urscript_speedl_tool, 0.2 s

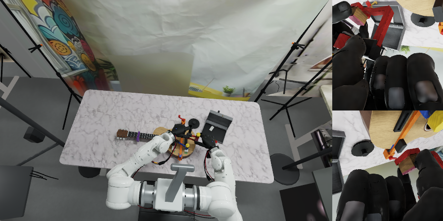R 222 1224 466, -88 40 26, -30 -4 -95, 24, tips 19 -137 207, 31 -154 192, 12 -122 113, 25 -126 115, 25 -115 98. L 164 1168 484, 81 53 -26, 28 4 96, 15, tips -8 154 187, 1 166 190, -9 130 109, -4 126 98, 9 126 85. Camera 1416, 0 87 50, 100 0 0

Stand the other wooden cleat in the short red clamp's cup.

speedl(in_tool([-0.004, -0.002, -0.002, 0.01, -0.01, 0.00]), a=5) # right
rq_move(165) # right
set_thumb([-0.009, 0.008, 0.004]) # right
set_index([-0.005, -0.015, 0.011]) # right
set_middle([0.000, 0.000, 0.000]) # right
set_ring([0.000, 0.000, 0.000]) # right
set_little([0.000, 0.000, 0.000]) # right
speedl(in_tool([0.000, 0.000, 0.000, 0.00, 0.00, 0.00]), a=5) # left
rq_move(255) # left
set_thumb([0.000, 0.000, 0.000]) # left
set_index([0.000, 0.000, 0.000]) # left
set_middle([0.000, 0.000, 0.000]) # left
set_ring([0.000, 0.000, 0.000]) # left
set_little([0.000, 0.000, 0.000]) # left
